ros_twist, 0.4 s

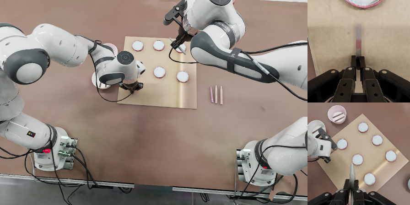R 389 -68 381, 17 23 -96, 78 -62 -1, 9. L 306 145 17, -3 0 -100, 1 -100 0, 7. Camera -150 0 1206, 31 2 -95, 7 -100 1

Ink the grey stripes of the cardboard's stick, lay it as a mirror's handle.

right_twist: {linear: {x: 0.000, y: 0.000, z: 0.000}, angular: {x: 0.00, y: 0.00, z: 0.00}}
right_gripper: {position: 0.000}
left_twist: {linear: {x: 0.003, y: -0.001, z: 0.000}, angular: {x: 0.00, y: -0.01, z: -0.01}}
left_gripper: {position: 0.000}
